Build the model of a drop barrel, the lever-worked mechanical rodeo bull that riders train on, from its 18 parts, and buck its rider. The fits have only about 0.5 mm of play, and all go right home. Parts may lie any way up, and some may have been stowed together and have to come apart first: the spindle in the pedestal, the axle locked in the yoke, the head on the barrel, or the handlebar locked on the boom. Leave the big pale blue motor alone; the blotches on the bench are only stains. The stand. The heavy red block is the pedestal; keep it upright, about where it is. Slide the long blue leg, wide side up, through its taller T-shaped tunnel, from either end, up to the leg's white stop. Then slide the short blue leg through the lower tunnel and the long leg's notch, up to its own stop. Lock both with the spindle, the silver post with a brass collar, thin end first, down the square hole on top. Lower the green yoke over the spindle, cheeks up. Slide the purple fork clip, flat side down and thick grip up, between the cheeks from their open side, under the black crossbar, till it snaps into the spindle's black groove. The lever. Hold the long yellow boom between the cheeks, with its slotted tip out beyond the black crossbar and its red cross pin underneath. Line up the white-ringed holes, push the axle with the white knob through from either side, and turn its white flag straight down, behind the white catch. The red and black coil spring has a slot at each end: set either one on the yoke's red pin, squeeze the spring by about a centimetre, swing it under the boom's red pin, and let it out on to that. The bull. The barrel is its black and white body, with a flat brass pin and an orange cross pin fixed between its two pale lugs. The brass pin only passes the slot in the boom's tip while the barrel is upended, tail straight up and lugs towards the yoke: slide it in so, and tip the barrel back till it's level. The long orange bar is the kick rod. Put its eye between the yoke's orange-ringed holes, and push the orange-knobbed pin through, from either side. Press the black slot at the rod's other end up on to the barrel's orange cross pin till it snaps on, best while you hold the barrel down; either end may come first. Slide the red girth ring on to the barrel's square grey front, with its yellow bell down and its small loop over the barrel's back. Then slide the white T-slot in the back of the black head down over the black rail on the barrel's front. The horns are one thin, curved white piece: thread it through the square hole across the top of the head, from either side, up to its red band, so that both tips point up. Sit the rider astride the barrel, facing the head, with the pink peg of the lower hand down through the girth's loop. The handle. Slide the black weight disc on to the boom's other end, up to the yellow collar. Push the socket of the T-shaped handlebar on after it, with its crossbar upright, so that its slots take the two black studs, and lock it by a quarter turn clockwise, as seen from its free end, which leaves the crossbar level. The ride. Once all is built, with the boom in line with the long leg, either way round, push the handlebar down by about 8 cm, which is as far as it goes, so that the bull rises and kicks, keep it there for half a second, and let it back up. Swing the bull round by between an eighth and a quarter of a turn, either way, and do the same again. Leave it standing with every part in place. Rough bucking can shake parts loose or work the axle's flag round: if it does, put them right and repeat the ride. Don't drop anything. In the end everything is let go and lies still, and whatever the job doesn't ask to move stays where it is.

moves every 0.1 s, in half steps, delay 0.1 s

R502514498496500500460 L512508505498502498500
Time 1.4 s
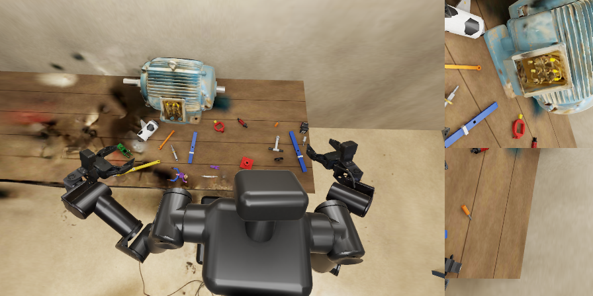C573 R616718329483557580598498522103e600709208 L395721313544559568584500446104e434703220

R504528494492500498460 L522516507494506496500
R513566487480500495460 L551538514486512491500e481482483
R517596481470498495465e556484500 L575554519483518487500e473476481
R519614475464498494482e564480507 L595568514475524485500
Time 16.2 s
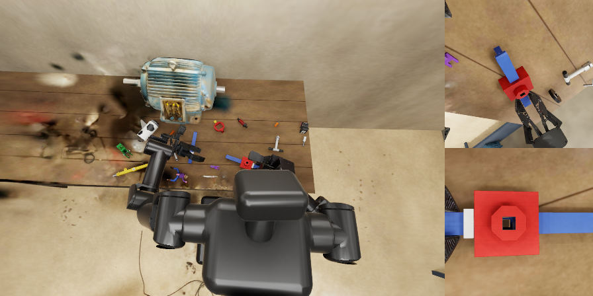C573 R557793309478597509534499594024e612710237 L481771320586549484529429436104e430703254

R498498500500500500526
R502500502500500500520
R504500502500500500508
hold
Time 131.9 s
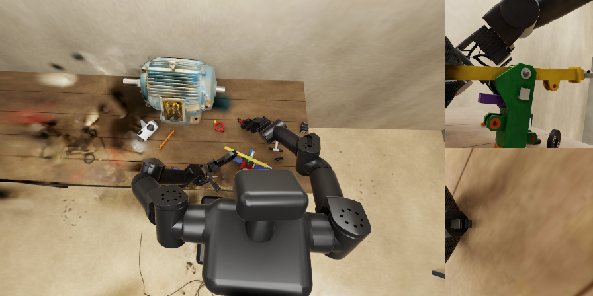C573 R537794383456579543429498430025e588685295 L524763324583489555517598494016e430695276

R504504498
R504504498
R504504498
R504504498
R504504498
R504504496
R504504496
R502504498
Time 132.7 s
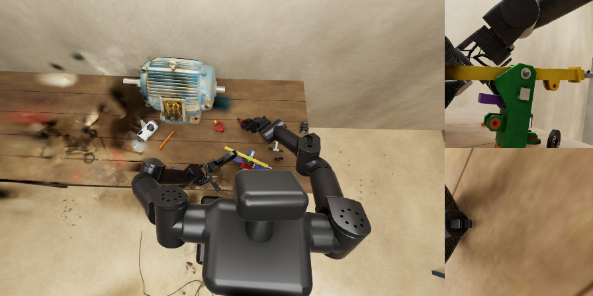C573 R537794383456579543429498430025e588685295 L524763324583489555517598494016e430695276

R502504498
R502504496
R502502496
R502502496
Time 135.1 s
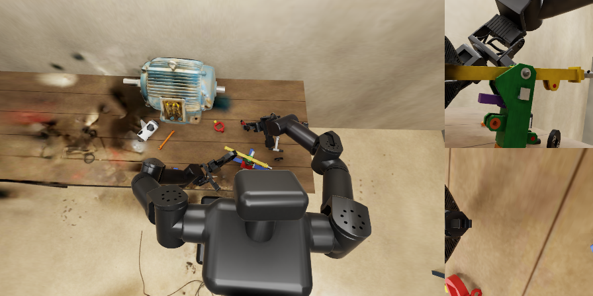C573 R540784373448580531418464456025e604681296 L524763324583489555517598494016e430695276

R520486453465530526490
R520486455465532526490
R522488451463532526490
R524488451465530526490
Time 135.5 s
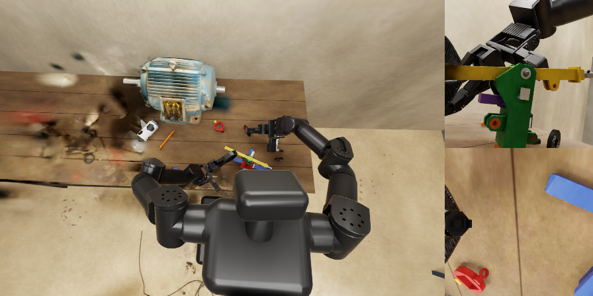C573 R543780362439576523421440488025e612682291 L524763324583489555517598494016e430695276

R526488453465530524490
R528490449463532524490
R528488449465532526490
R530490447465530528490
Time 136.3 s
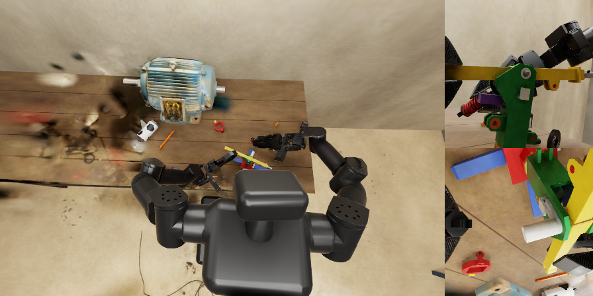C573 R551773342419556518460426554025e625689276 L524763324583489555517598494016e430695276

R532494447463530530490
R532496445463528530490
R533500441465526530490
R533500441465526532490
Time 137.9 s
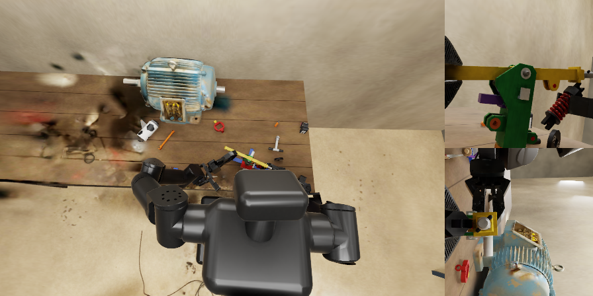C573 R559766306411496546546501589025e614710239 L524763324583489555517598494016e430695276

R496502506
Re490504500
hold
R504498504
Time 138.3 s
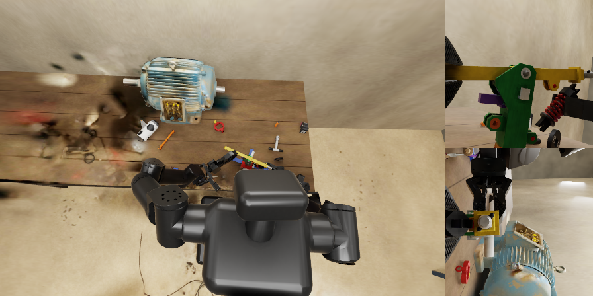C573 R558767307411496545545501589025e612710240 L524763324583489555517598494016e430695276

hold
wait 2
R494500502500500496490
R490502504498502492490
R492504502497500488490
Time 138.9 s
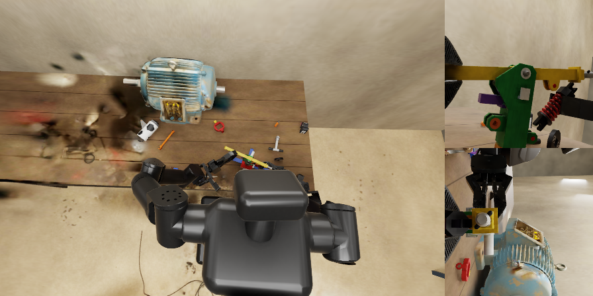C573 R557767308412498547547500588025e614709239 L524763324583489555517598494016e430695276

R490504500495500488490
R494500498496500494490
R496496496
hold
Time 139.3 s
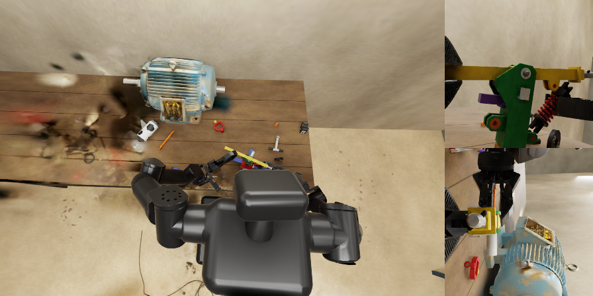C573 R556767309412505547547499588025e622705238 L524763324583489555517598494016e430695276

hold
hold
R502502496
R502502496502500498490
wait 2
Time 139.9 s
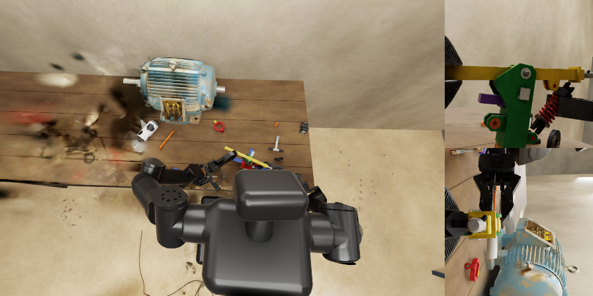C573 R556768308412505547547499588025e622705238 L524763324583489555517598494016e430695276

hold
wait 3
R498502504
R494506506
R492506506
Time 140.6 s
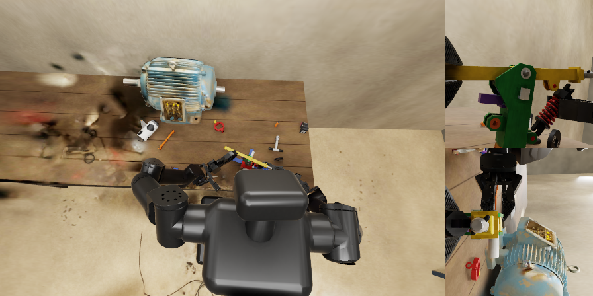C573 R556768308412505547547499588025e622706238 L524763324583489555517598494016e430695276

R494506506
R496508504
R494508506
R494510506
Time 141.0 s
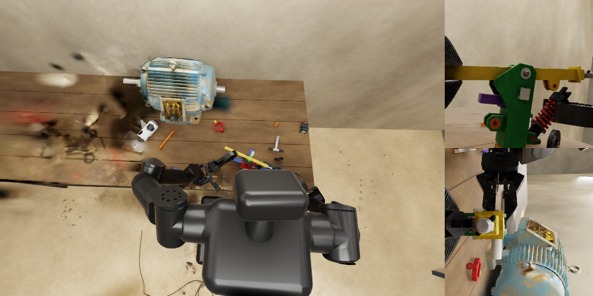C573 R554770309412505547547499588025e619707239 L524763324583489555517598494016e430695276

R494510506
R496506504
R498504504
hold
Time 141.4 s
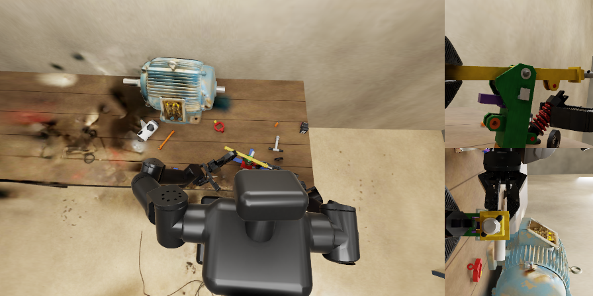C573 R553771309412505547547498588024e617708240 L524763324583489555517598494016e430695276

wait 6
R498506502496498496490
R492512504492498490490
R492510504491498484490
R496502502491498482490
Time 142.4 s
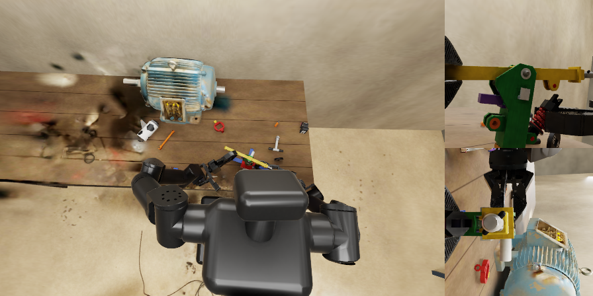C573 R552773310412511546546499589024e621706240 L524763324583489555517598494016e430695276

R498498502489498479490
R498496500489498477490
R498496500489500475490
R498496500487500475490
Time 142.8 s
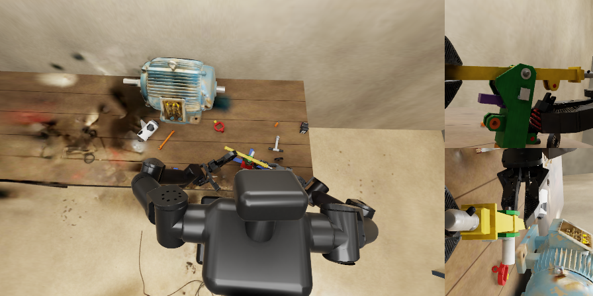C573 R551773311415529544546499589024e635696239 L524763324583489555517598494016e430695276

R500496500493498486490
R502496498
hold
hold
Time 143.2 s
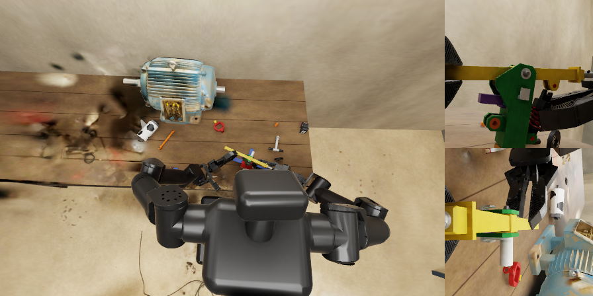C573 R550773311417537542545500589024e640690240 L524763324583489555517598494016e430695276

R500500498502500502490
R500502500504500504490
hold
hold
hold
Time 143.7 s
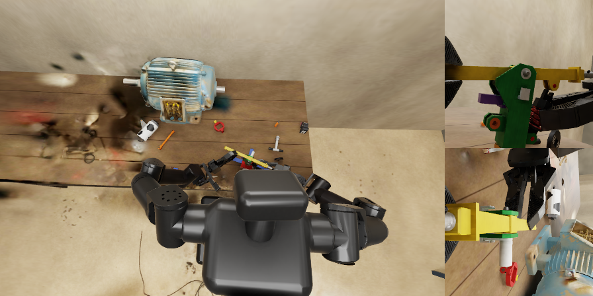C573 R550773311417535543545499589024e640691240 L524763324583489555517598494016e430695276

hold
R502498500498502498490
R504494498
R504490498498500496490
R504490498
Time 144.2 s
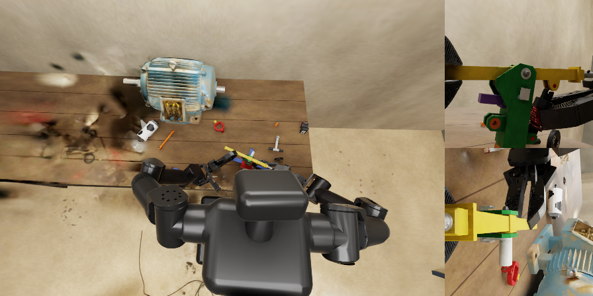C573 R550772311417537543546499589024e640690239 L524763324583489555517598494016e430695276

R504492498
R502496498
hold
hold
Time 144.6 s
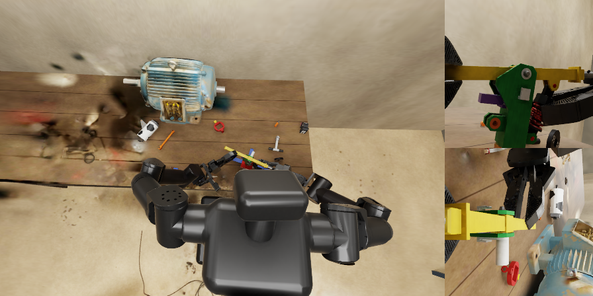C573 R551771311418538542545499589025e642688239 L524763324583489555517598494016e430695276

hold
R502498500
R502494498
R504492498
R504492498
R502494500
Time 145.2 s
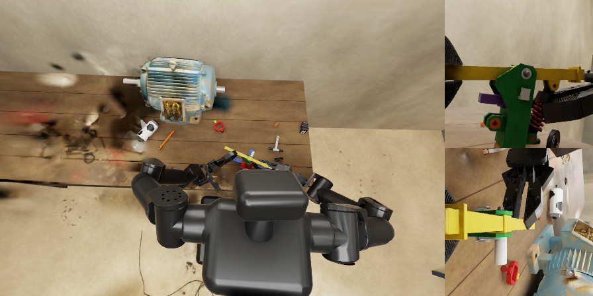C573 R551770311418538542545499589025e643688239 L524763324583489555517598494016e430695276

hold
hold
hold
R502502500502500502490
R502504498504500506490
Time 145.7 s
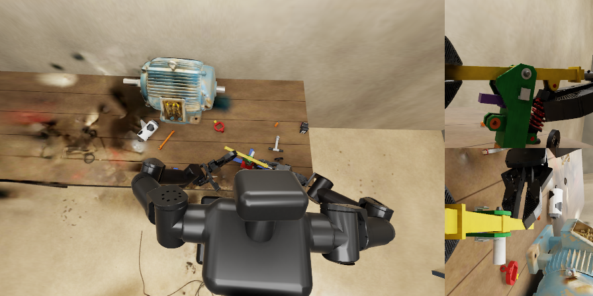C573 R551770310417537543545499589025e643688239 L524763324583489555517598494016e430695276

R502502500
R502504500498500500490
R500502500496500494490
R498502500494500490490
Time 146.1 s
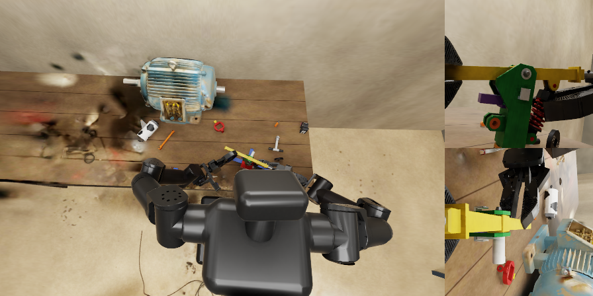C573 R551770311417536543546499589025e642688239 L524763324583489555517598494016e430695276

R498500500494500490490
R498498502496500490490
R500498500500500500490
R500496500506500510490
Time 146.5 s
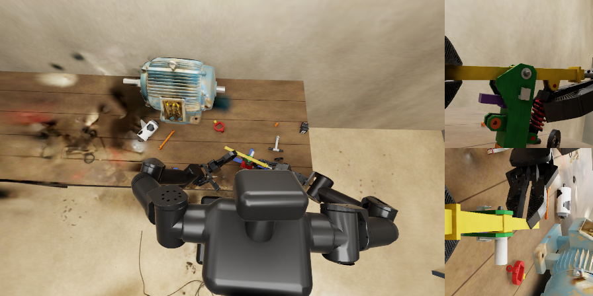C573 R551770310420542542546499589025e644685239 L524763324583489555517598494016e430695276

R500500500504500508490
hold
hold
hold
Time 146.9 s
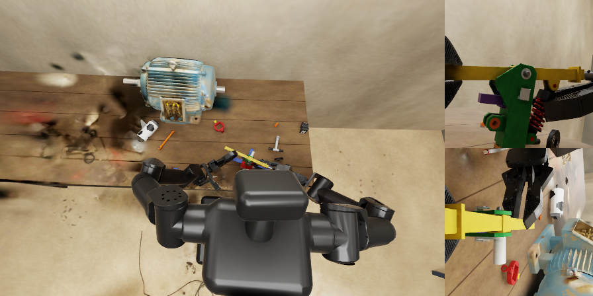C573 R551770310418538542546499589025e643687239 L524763324583489555517598494016e430695276

R498500502498500496490
R496500502494500490490
R496498502496500490490
R496496502
R498496500502500504490
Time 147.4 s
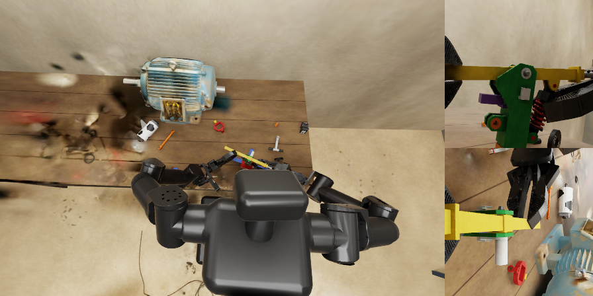C573 R551770311420544541546499589025e645685239 L524763324583489555517598494016e430695276

R500496500506500508490
R502500500505500512490
R502500498505500512490
R504500498506500510490
